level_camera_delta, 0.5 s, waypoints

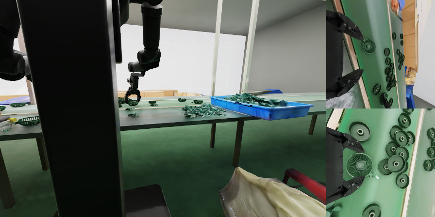R -277 194 1165, -21 91 35, 86 0 51, 92. L -691 102 926, 4 62 79, 100 -3 -3, 108. Camera 212, 0 20 98, 100 0 0

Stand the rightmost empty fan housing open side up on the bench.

R514450468500500501494
